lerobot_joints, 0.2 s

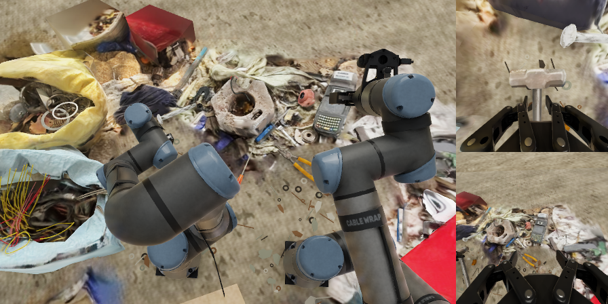R joints -71 -53 -113 -77 81 17, 374 -266 420, 48 0 -88, -1 -100 0, 88. L joints -51 -89 -142 -39 90 6, 349 319 28, 1 0 -100, 54 -84 0, 44. Camera -105 10 1211, 37 5 -93, 6 -100 -2
{"right_j1.pos": -71.3, "right_j2.pos": -52.9, "right_j3.pos": -112.6, "right_j4.pos": -76.8, "right_j5.pos": 81.5, "right_j6.pos": 16.6, "right_grip.pos": 100, "left_j1.pos": -51.3, "left_j2.pos": -88.5, "left_j3.pos": -141.9, "left_j4.pos": -39.2, "left_j5.pos": 90.1, "left_j6.pos": 6.0, "left_grip.pos": 51}

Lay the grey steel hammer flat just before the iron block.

{"right_j1.pos": -71.3, "right_j2.pos": -52.9, "right_j3.pos": -112.6, "right_j4.pos": -76.8, "right_j5.pos": 81.5, "right_j6.pos": 16.6, "right_grip.pos": 100, "left_j1.pos": -51.3, "left_j2.pos": -89.4, "left_j3.pos": -142.1, "left_j4.pos": -38.3, "left_j5.pos": 90.1, "left_j6.pos": 5.9, "left_grip.pos": 50}
